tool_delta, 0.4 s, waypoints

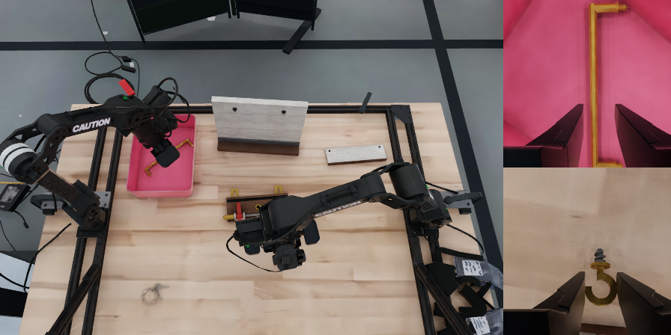R 68 984 230, 3 100 0, -99 3 -17, 22. L -269 983 511, 14 99 10, 64 -1 -77, 21. Camera 1041, -1 91 41, 100 1 0

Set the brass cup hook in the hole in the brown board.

R444519491500447503478 L500500500500500500499
